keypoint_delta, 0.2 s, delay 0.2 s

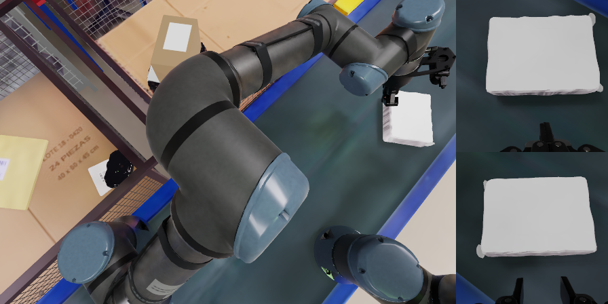R 667 640 302, -40 91 7, 18 0 98, 40. L 449 640 343, 36 93 -6, -18 0 -98, 0. Camera 1147, -2 96 28, 100 2 0

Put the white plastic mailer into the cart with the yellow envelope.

R503536498500500505498500496 L503539499499499503498500494
